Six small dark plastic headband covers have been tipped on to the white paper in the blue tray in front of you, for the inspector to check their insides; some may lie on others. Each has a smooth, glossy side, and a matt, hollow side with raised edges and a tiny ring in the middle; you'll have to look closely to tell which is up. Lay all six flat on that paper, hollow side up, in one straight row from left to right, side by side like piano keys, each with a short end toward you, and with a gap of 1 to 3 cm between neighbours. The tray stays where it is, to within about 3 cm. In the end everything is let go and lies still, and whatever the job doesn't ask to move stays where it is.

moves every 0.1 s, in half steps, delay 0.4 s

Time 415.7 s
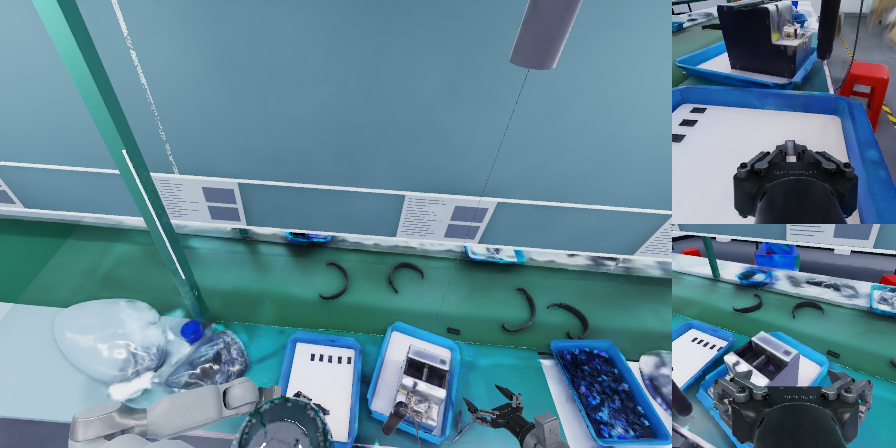C545 R608751338473558577594500533103e597715197 L505815340584554504504501400013e364741303

L496506500
L496486500
L495466502
L488462528519506516500
L487466552538512531500
L480466575559524543500
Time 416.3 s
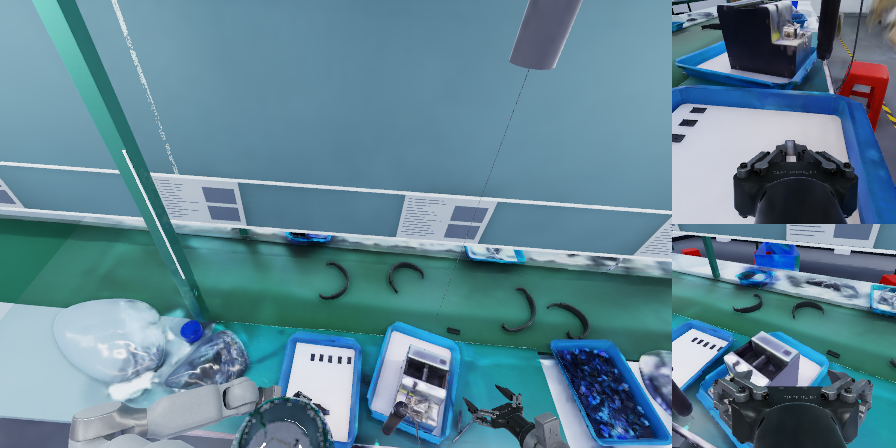C545 R608751338473558577594500533103e597715197 L505815340584554504504501400013e364741303

L476472582570534551500
L476476587576542550500
L477484576574548549500
L476492571570550551500
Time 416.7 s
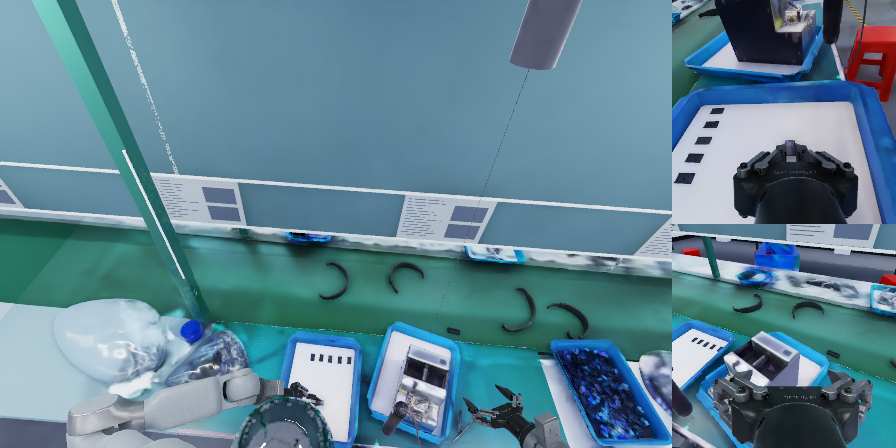C545 R608751338473558577594500533103e597715197 L499812348572569511497519402013e364736308

L479496563568550552500
L479500559564548559500e542490555
L478506552561544565500e553502556
L484506550556540571500
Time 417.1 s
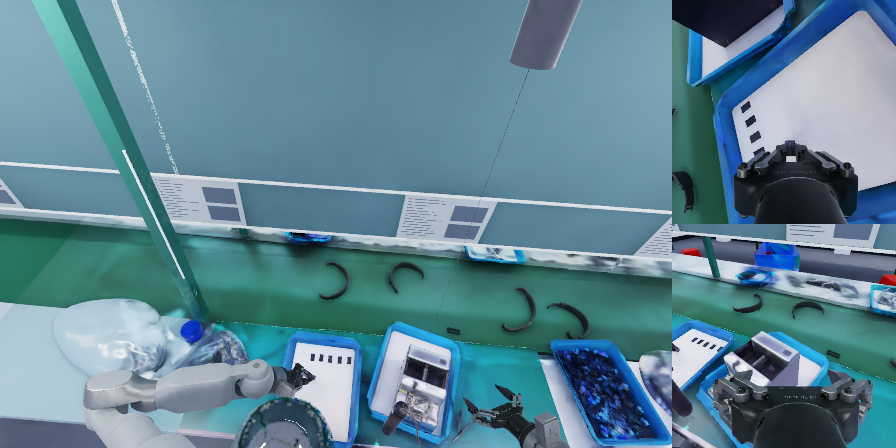C545 R608751338473558577594500533103e597715197 L492809367549580536454558433013e369731321

L478512547552536580500
L485508542540528572500e594510563
L486514533528518564500e584522542
L494516517514508534500
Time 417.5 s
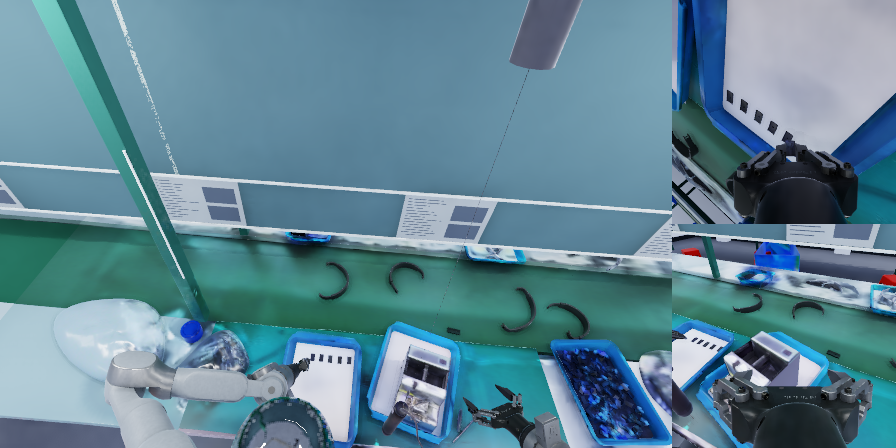C545 R608751338473558577594500533103e597715197 L486809381528574561413547483013e379729334

L503516504503502508500
L497510501
L503504499
L504502497500502500514
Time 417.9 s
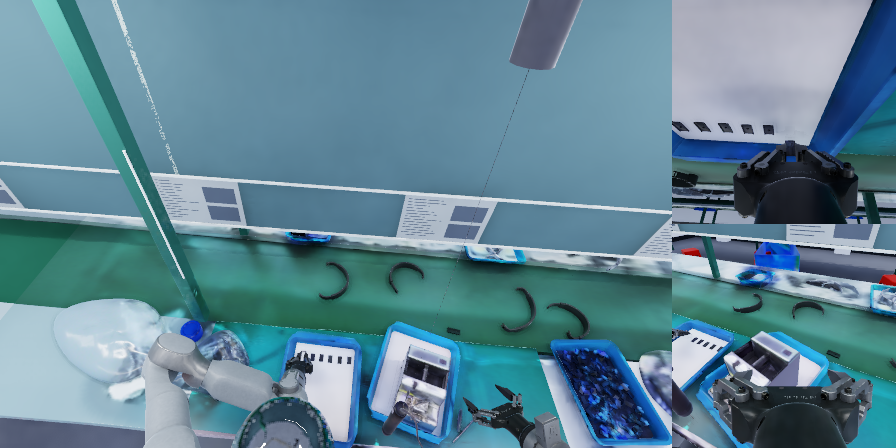C545 R608751338473558577594500533103e597715197 L483811389508565576400504506013e396729346

L504500497500502500513
L504500497499502502510
L504498497
L504498497
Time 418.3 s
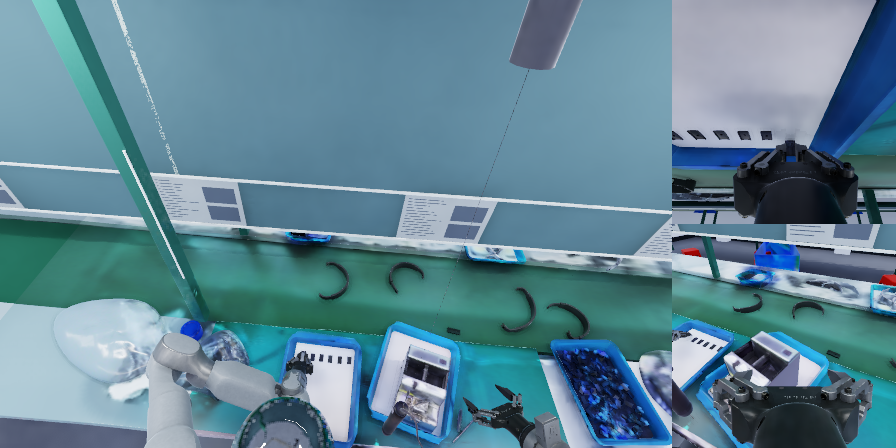C545 R608751338473558577594500533103e597715197 L482813390506564576400501507015e398730346

hold
hold
hold
hold
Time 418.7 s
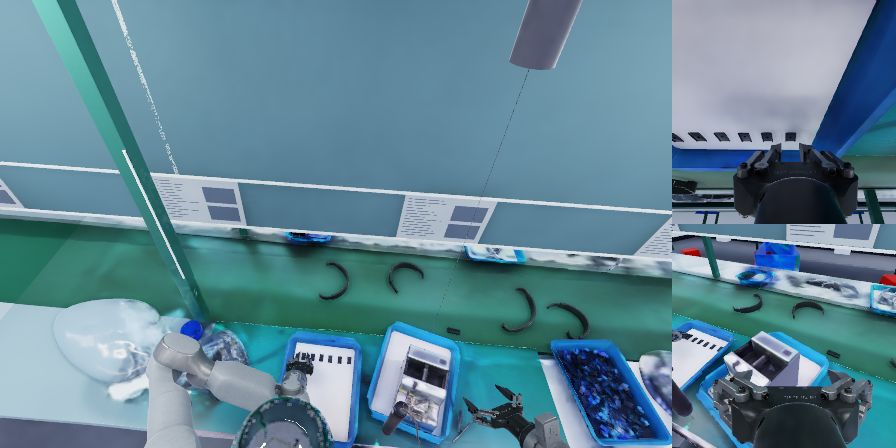C545 R608751338473558577594500533103e597715197 L483814390506564576400500507026e398730346

L500488500
L500480500
L501456503501510498500
L502440501501522498500
L500430500501528498500
L501434494500530500500
L500460496500516500500
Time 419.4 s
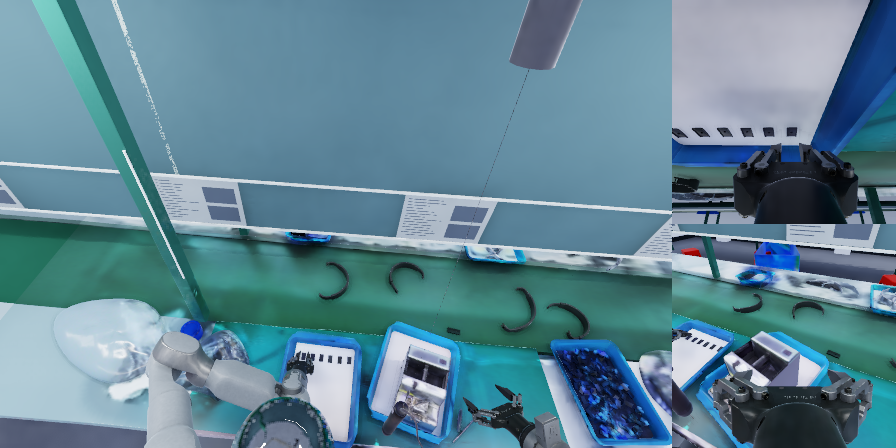C545 R608751338473558577594500533103e597715197 L483810389507565576400500509026e396728346

L500488496
L500502496
hold
hold
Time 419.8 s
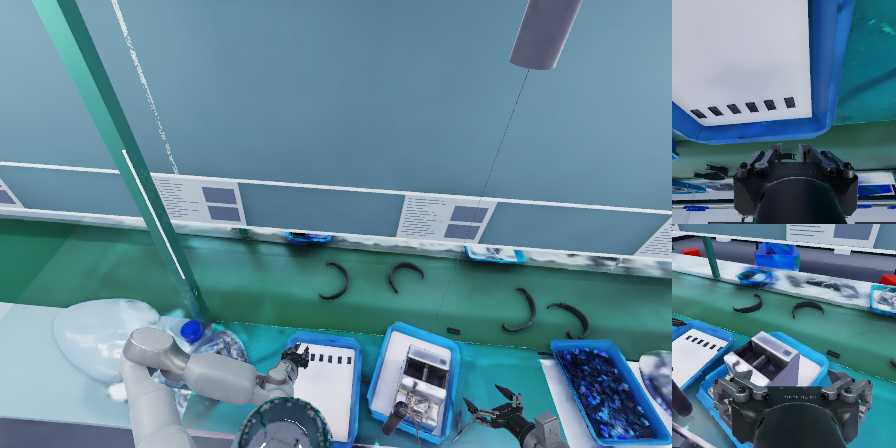C545 R608751338473558577594500533103e597715197 L483798390520564574404500526026e386718343

hold
hold
hold
hold
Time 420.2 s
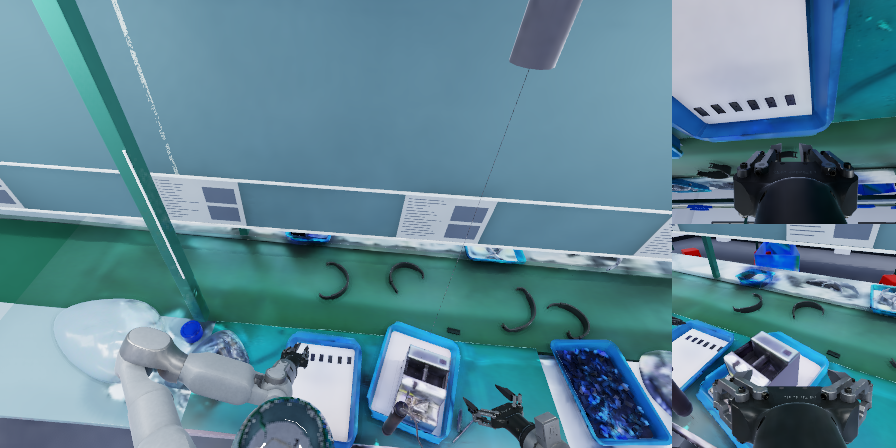C545 R608751338473558577594500533103e597715197 L483797390522564574404500528026e384716343

hold
hold
hold
hold
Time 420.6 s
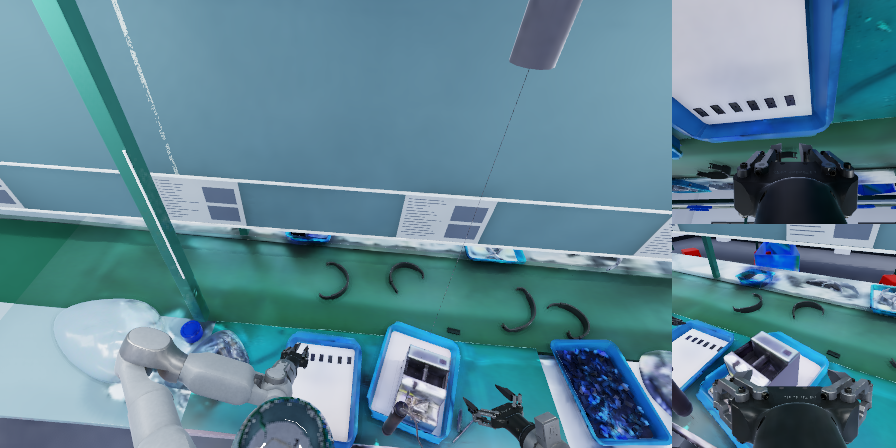C545 R608751338473558577594500533103e597715197 L483797389522564574404500528026e384716343

hold
hold
hold
hold
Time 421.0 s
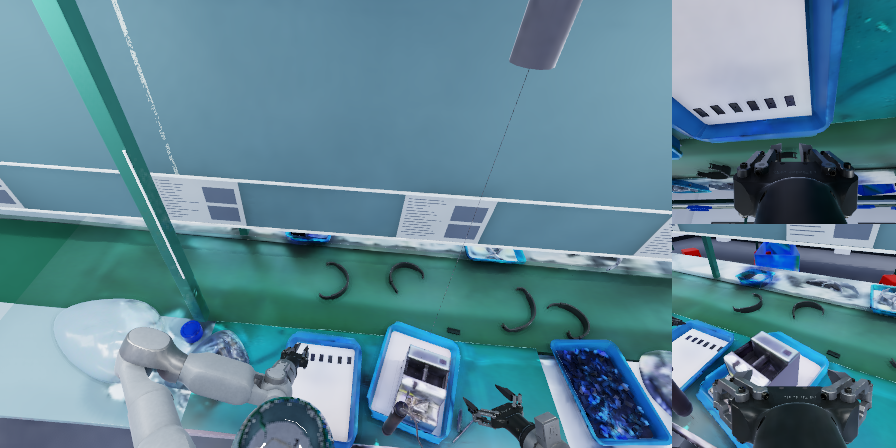C545 R608751338473558577594500533103e597715197 L483797389522564574404500528026e384716343

done
